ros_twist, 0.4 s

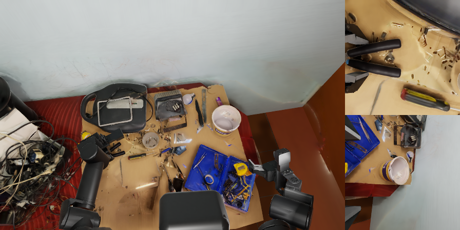R 355 -331 254, 79 22 -58, 26 -97 -1, 107. L 471 355 17, 6 -12 -99, -89 -45 0, 52. Camera 43 43 1292, 45 -2 -89, -4 -100 0

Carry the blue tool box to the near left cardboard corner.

right_twist: {linear: {x: 0.000, y: 0.000, z: 0.000}, angular: {x: 0.00, y: 0.00, z: 0.00}}
right_gripper: {position: 0.107}
left_twist: {linear: {x: 0.002, y: 0.000, z: 0.004}, angular: {x: 0.00, y: -0.01, z: -0.02}}
left_gripper: {position: 0.066}
